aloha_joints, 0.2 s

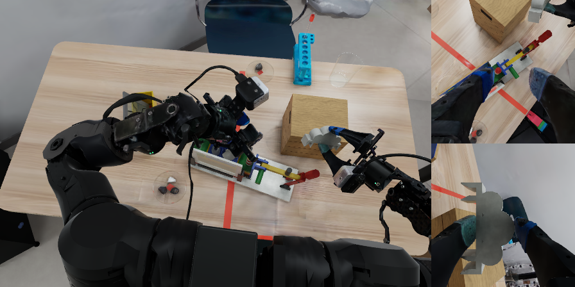R joints 16 72 -56 80 3 -16 49, 304 -188 229, 63 77 -13, 45 -23 86, 38. L joints -57 -36 55 123 -70 23 72, 265 -16 303, 34 -57 -75, -78 -62 12, 38. Camera -6 22 863, 38 5 -92, 13 -99 0
[-0.996, -0.629, 0.966, 2.149, -1.216, 0.410, 1.260, 0.40, 0.274, 1.262, -0.980, 1.390, 0.045, -0.282, 0.856, 0.41]

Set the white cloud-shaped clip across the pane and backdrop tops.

[-0.996, -0.629, 0.966, 2.149, -1.217, 0.410, 1.260, 0.40, 0.310, 1.241, -0.977, 1.425, -0.031, -0.293, 0.843, 0.00]
